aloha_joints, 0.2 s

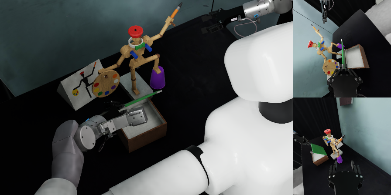R joints 64 71 -69 -85 69 15 43, 535 -214 280, 47 76 -45, 84 -55 -6, 59. L joints -82 88 103 -120 -13 -12 -19, 383 186 205, 50 -69 -53, -73 -1 -68, 13. Camera -246 435 1118, 55 -29 -79, -46 -89 1
[-1.430, 1.528, 1.799, -2.093, -0.231, -0.210, -0.334, 0.18, 1.121, 1.232, -1.203, -1.485, 1.208, 0.258, 0.749, 0.81]

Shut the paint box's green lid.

[-1.306, 1.577, 1.920, -2.128, 0.062, -0.258, 0.004, 0.17, 1.121, 1.232, -1.203, -1.485, 1.208, 0.258, 0.749, 0.81]
